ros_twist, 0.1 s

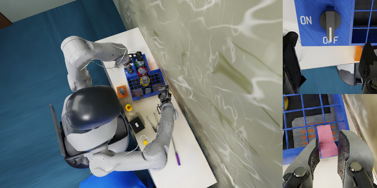R 504 79 142, 23 81 -54, 97 -23 6, 19. L 324 314 183, 20 -2 -98, -6 -100 1, 60. Camera 227 -186 1360, 9 23 -97, 94 -33 1

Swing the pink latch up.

right_twist: {linear: {x: 0.003, y: 0.034, z: 0.020}, angular: {x: -0.73, y: 0.03, z: -0.01}}
right_gripper: {position: 0.012}
left_twist: {linear: {x: 0.000, y: 0.000, z: 0.000}, angular: {x: 0.00, y: 0.00, z: 0.00}}
left_gripper: {position: 0.060}
